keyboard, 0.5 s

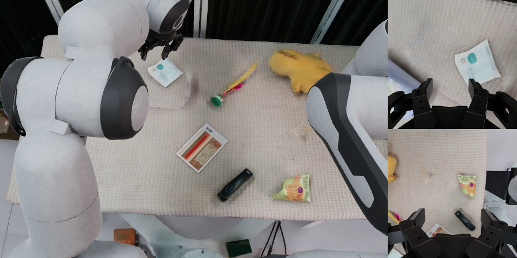R 318 745 323, 1 100 -2, -3 -2 -100, 85. L -105 933 635, -29 95 -10, 91 31 27, 55. Camera 1058, 2 92 39, 100 -2 0

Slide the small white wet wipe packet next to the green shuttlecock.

L> f8 w3 q4 j1
